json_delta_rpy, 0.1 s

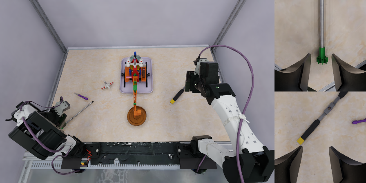R 294 -285 189, 71 -1 -70, -1 -100 0, 55. L 147 430 45, 34 -31 -89, -69 -72 -1, 41. Camera -114 -18 855, 49 2 -87, 0 -100 -2

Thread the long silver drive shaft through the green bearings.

{"right": {"grip": 0.61}, "left": {"position": {"x": 0.1, "y": -0.3, "z": -3.0}}}
